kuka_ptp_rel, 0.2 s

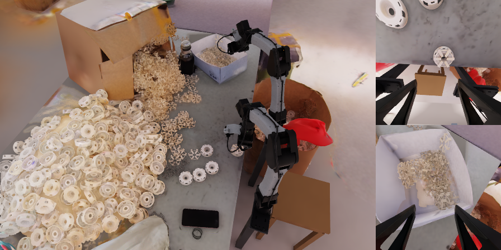R joints -49 113 106 -46 0 0, 337 -625 195, 39 -46 -80, -76 -65 0, 74. L joints -58 95 76 -72 1 -65, 152 -18 118, -1 -1 -100, 13 -99 0, 78. Camera 187 743 1162, 19 -59 -79, -95 -31 0

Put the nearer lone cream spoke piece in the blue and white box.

END
